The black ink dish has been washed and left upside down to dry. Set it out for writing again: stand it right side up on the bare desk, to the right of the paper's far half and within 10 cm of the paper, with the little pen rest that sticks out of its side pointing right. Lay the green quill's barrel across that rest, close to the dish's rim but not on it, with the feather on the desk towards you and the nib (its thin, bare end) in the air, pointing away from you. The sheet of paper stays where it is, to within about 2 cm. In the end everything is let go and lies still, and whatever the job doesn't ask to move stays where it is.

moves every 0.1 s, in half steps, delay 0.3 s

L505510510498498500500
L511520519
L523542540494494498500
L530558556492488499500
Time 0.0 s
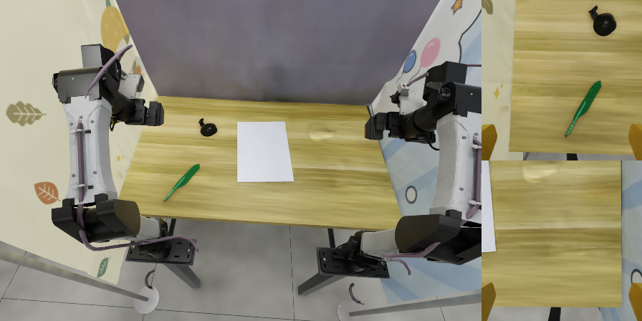C556 R599638365504589545600500492094 L429633373501587549600500497094

L539582573488482499500
L546596585484478499500
L549606593482474497500
L551610595484472497500
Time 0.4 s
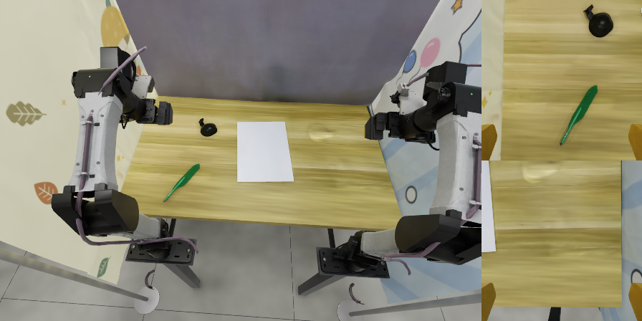C556 R599638365504589545600500492094 L433640380502588547600499496094

L551610595484472499500
L553608594484472499500
L554602602488472499500
L554586612494472498500
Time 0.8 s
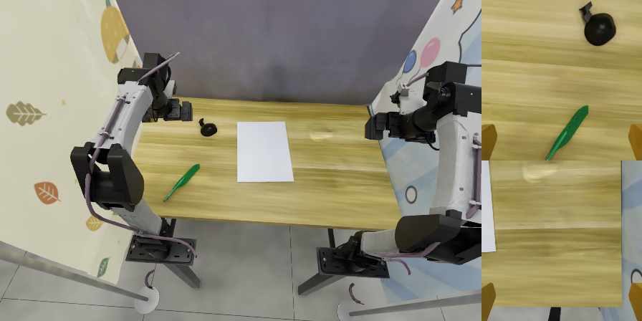C556 R599638365504589545600500492094 L442656395501592539600498502094

L556580614496474498500
L556582614496474498500
L551582599496478498500
L544580581496480500500
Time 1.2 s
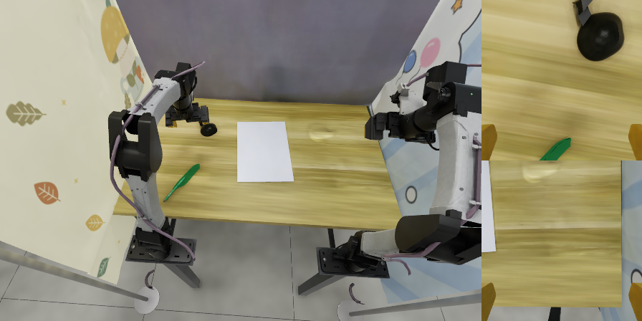C556 R599638365504589545600500492094 L453680412497597524599499514094

L532562560498484500500
L523548546502486500500
L514528529504490500500
L507514520504494502500
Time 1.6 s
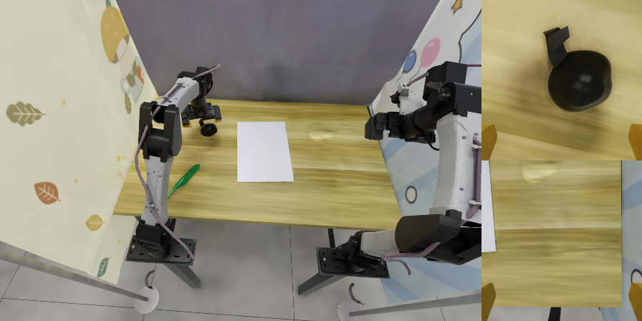C556 R599638365504589545600500492094 L461697426496598518597500522094

L507502518506496502500
L507496520508496501500
L507494520508498501500
L507494518508498501500
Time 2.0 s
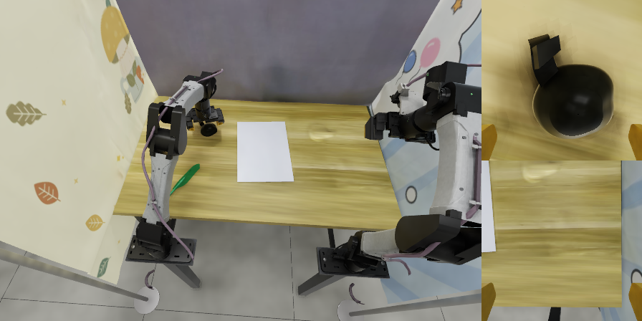C556 R599638365504589545600500492094 L462703428496599515597500526094

L507496516506498502500
L507496516506498502500
L505496512
L503498508
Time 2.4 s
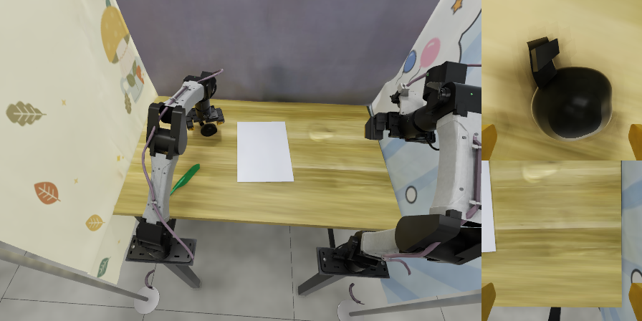C556 R599638365504589545600500492094 L462703429496599516596500526094

L500498506
L498500504
hold
hold
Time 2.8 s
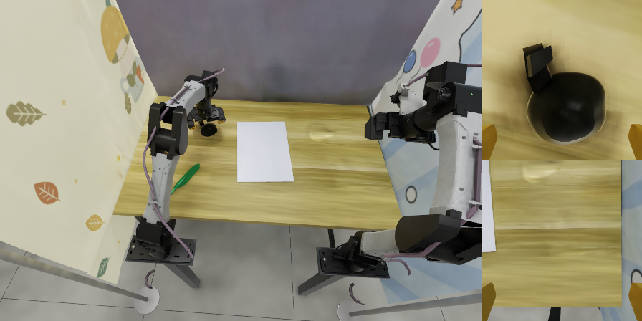C556 R599638365504589545600500492094 L463703430495598518596500527094

hold
L500512494
L499522490496500500500
L499538482492498503500
L500550478492498503500
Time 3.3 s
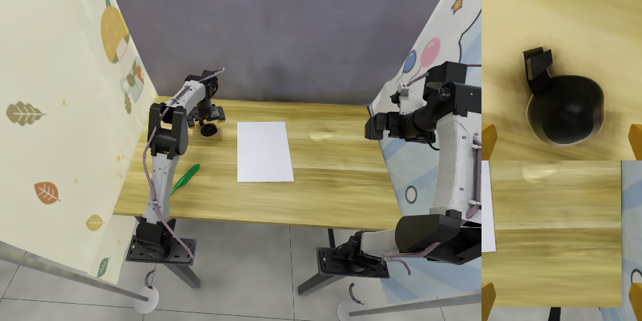C556 R599638365504589545600500492094 L463703431495598519596499527094

L500558478492498503500
L500558474490500503500
L499540482492500501500
L497524488496500500500
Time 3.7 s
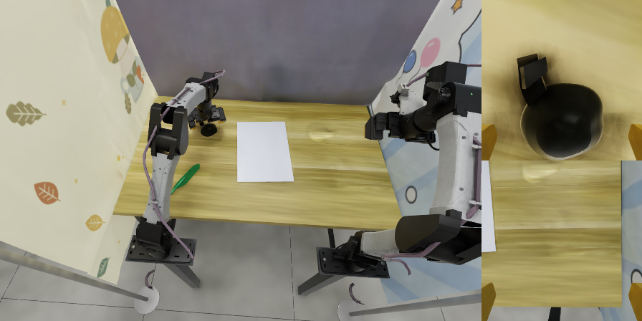C556 R599638365504589545600500492094 L464705432495598521596499528094

L497516490496500500495
L497514486494500500495
L497514484494500500492
L497514484494500500492
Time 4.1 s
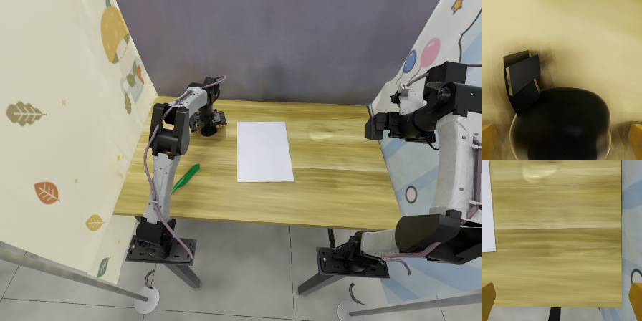C556 R599638365504589545600500492094 L464710432495598521596499528093

L497514484494500500492
L497514484494500500492
L497510488496500500492
L499510488496500498492
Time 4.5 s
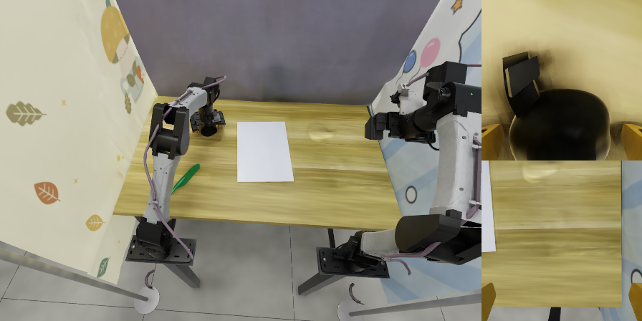C556 R599638365504589545600500492094 L464711432495598521596499528082

L501510488496500498492
L503510488496500498492
L503510488496500496495
L503510488496500496506
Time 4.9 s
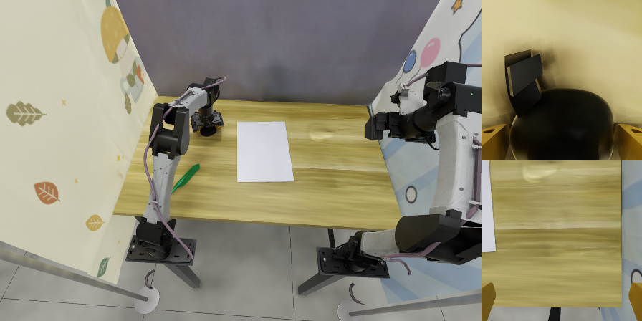C556 R599638365504589545600500492094 L463711432493598520596501528074

L503508488
L503510488
L503508488
L503510488494502498500
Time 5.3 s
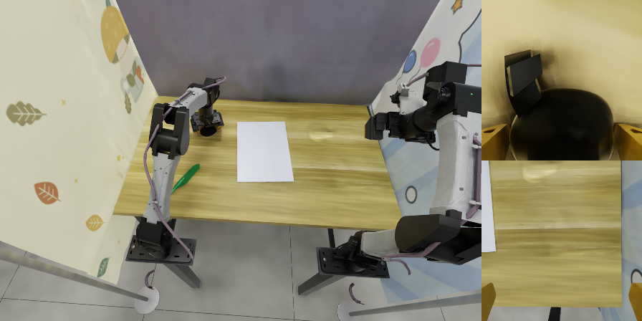C556 R599638365504589545600500492094 L463711432493598520596501528073

L503510488
L503508488
L503508488
L503508488
L503508490
L501508490
L501508492
L501508492
L502504494
L502500496
R498500502 L500486498
R496500504502498502500 L500474500
R487500513510496505500 L505454508504498494500
R476500524519492507500 L510434521513498491500
R454496535531484514500 L524414524523494480500
R435490541539476519500 L536392523532490472500
R415486544548468527500 L553374514541484457500
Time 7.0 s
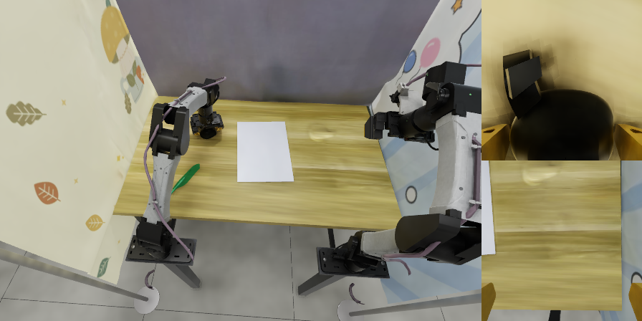C556 R599638367503588547600500493094 L464711428494599514596501528073

R401488545550462530500 L567362509546480447500
R391488540551456534500 L580360494546482437500
R384488532549452535500 L585368484541484431500
R381488523546448533500 L586372472535488425500
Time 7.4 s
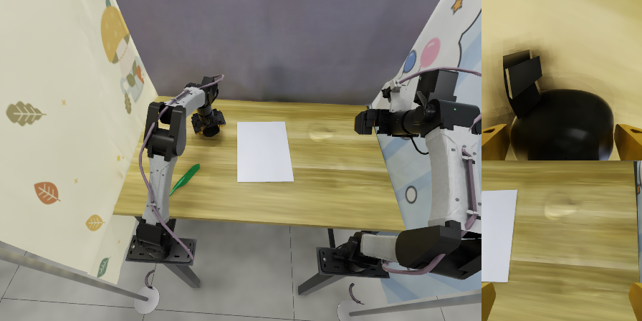C556 R593638375495576564600505502094 L467707428504598521595490531073

R381488513544446531500 L586370466531492424500
R382488503540444529500 L587364458526500422500
R383488494540442527500 L587358452524506420500
R385490484538438525500 L586356440520512420500
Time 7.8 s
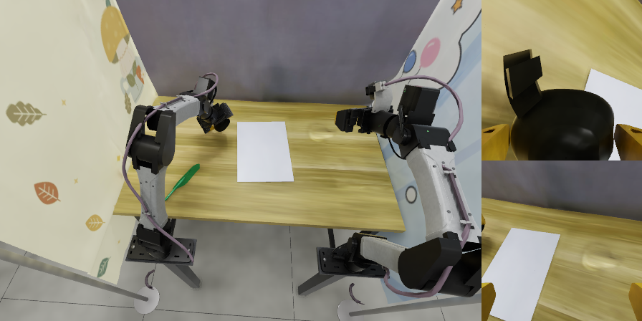C556 R576635385467546583594513530094 L480692425534582545580449531073

R386496476536436521500 L583354430518518420500
R390506472531434518500 L580354418514528423500
R393516468529434514500 L576354408511534425500
R397520459529434510500 L569356395509542429500
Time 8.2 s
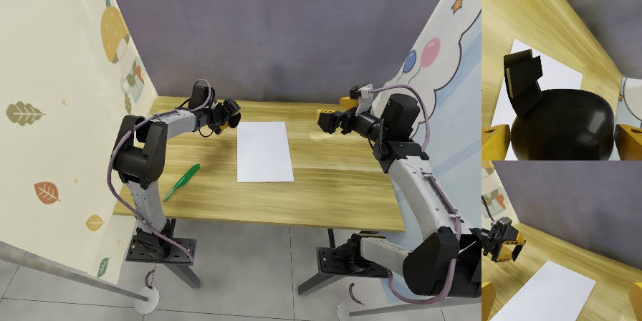C556 R559630387441515579581509559094 L493678418563556554555419520073

R400520453529434508500 L564358383507548433500
R406524449526436502500 L557364374506556441500
R412530448526436500500 L553372368506560449500
R426528449524444496500 L541386377505556460500
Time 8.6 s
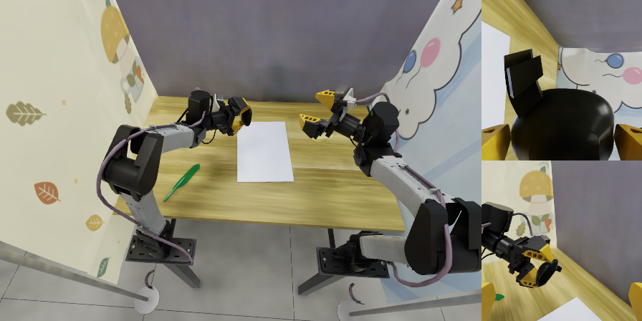C556 R543629384418492557557494582094 L505661405586523545523403505073

R439530456516452495500 L532400385504552468500
R455518463514464495500 L518418412502540478500
R466506472512472497500 L509430433503530484500
R479498483508482497500 L501444458503518490500
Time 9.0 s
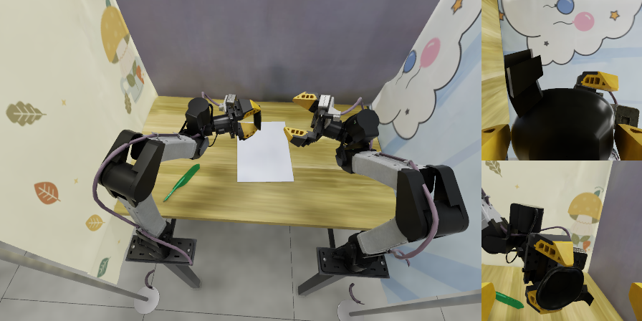C556 R530631376405482527531476592094 L514646387598496519497400497073

R487494493504488498500 L498450474507510491500
R492490497504494500500 L497454484510504493500
R492490499 L495454488511500491500
R494492500 L495454490513500491500
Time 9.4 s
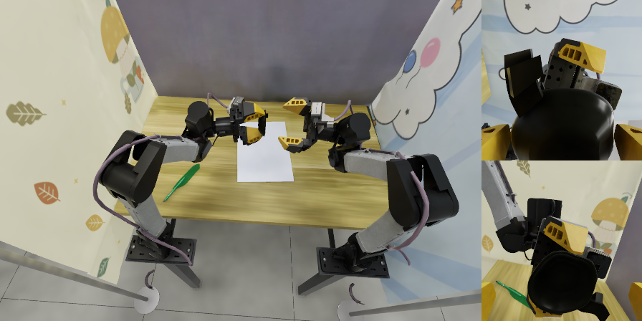C556 R526634372403483514519471594094 L516642378599491505491400501073

R494492500 L495454490514500493500
R496492500 L497460492510500495500
R496494500 L498468496508498495500
R498496500 L500480502506498498500
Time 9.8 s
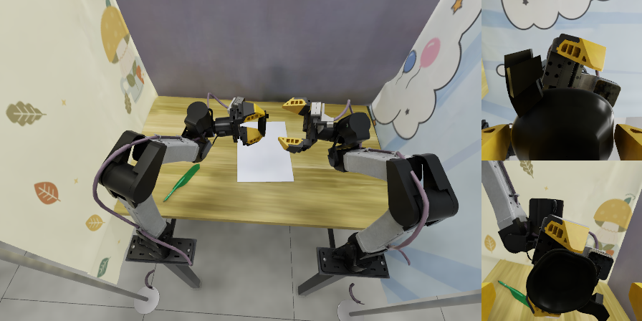C556 R526634372402483512517470594094 L516641377599490502490401501073

L502490506
L502490506
L500492506
L500494504
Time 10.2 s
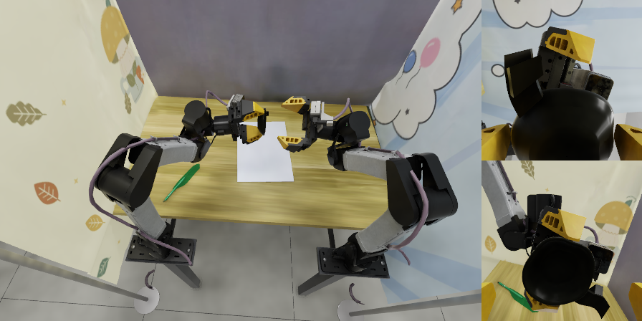C556 R525633372402483511516470594094 L516638375599488502488401498073

L500496504
L500498504
hold
hold
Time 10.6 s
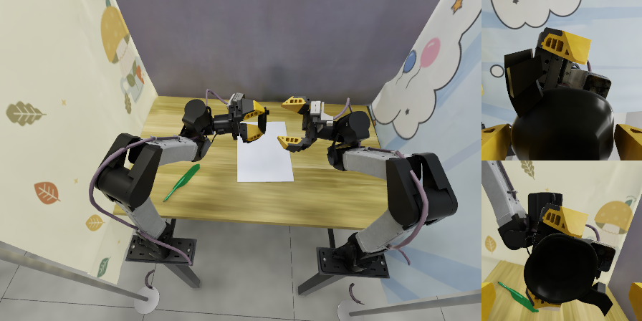C556 R525633372402483511516470594094 L516637376599488502488401498073

hold
hold
hold
R490502503
